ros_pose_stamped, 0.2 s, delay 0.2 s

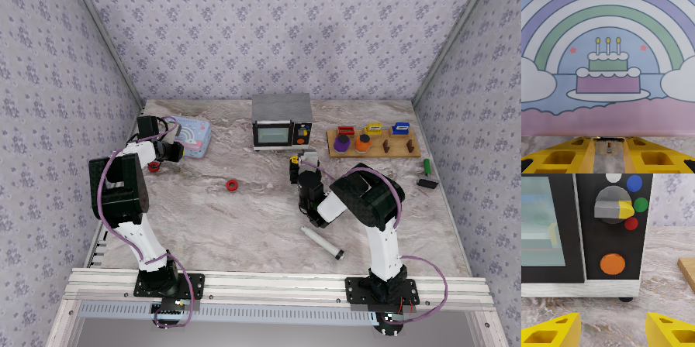R 408 -94 75, 99 4 -14, 5 -100 0, 39. L 451 356 58, 59 -12 -80, -20 -98 0, 17. Camera -167 13 906, 53 4 -85, 3 -100 -2
right_pose: {position: {x: 0.4079, y: -0.0940, z: 0.0753}, orientation: {x: -0.756, y: -0.016, z: -0.655, w: 0.015}}
right_gripper: {position: 0.0392}
left_pose: {position: {x: 0.4514, y: 0.3562, z: 0.0583}, orientation: {x: 0.944, y: -0.095, z: 0.315, w: 0.031}}
left_gripper: {position: 0.0170}

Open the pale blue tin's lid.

right_pose: {position: {x: 0.4080, y: -0.0940, z: 0.0754}, orientation: {x: -0.756, y: -0.016, z: -0.655, w: 0.016}}
right_gripper: {position: 0.0397}
left_pose: {position: {x: 0.4435, y: 0.3589, z: 0.0574}, orientation: {x: 0.973, y: -0.096, z: 0.211, w: 0.021}}
left_gripper: {position: 0.0026}
